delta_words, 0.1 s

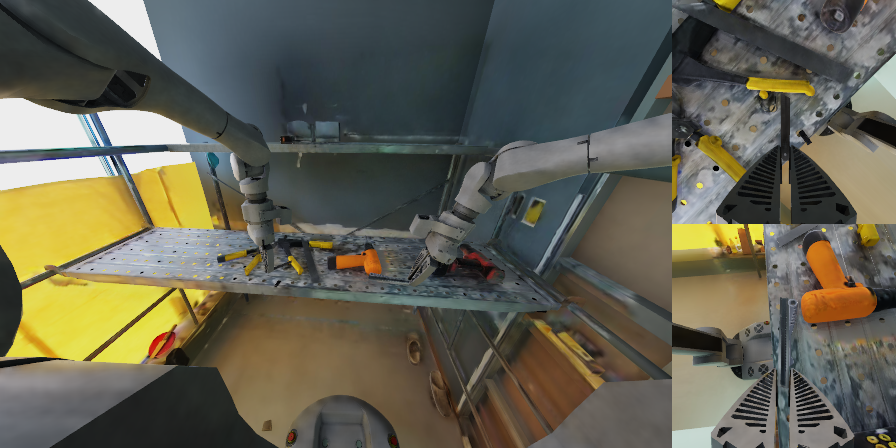R 245 410 464, -33 94 7, 19 0 98, 18. L -227 408 518, -1 100 -1, 63 0 -78, 12. Base. Camera 460, 0 42 91, 100 0 0

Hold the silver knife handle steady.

R left 23 up 1 away 5 ccw 1 close 18 L right 12 down 1 near 2 cw 8 close 5 B500500500
